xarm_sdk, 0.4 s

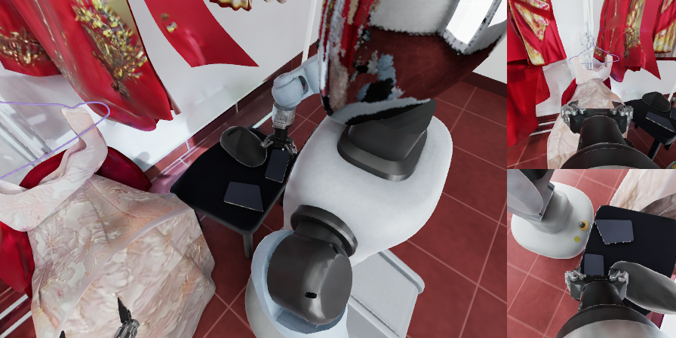R 278 -238 480, -5 20 -98, 95 30 1, 91. L 304 444 713, 89 -37 -26, -39 -92 -1, 104. Camera -5 327 1297, 33 -48 -81, -83 -56 -1
right.set_servo_cartesian([277.7, -238.3, 480.2, 179.5, -11.8, 107.8])
right.set_gripper_position(745)
left.set_servo_cartesian([304.4, 443.6, 712.7, -178.9, -74.9, -23.8])
left.set_gripper_position(850)

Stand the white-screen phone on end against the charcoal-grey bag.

right.set_servo_cartesian([276.5, -237.8, 473.3, 179.7, -11.6, 107.8])
right.set_gripper_position(737)
